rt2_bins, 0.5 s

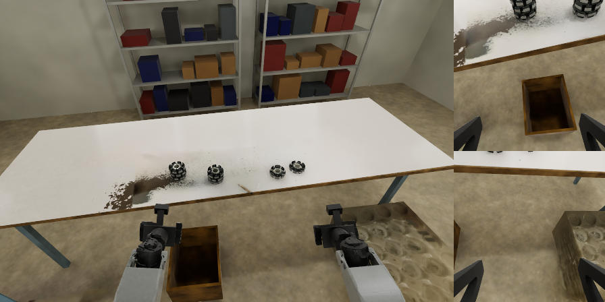R 596 -294 168, 78 -10 -62, 0 -99 17, 89. L 602 303 187, 80 10 -59, 0 -99 -16, 89. Base. Camera 157 55 912, 76 2 -65, 0 -100 -3

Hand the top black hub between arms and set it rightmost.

0 128 128 128 128 128 128 4 128 128 128 128 128 128 3 147 129 128
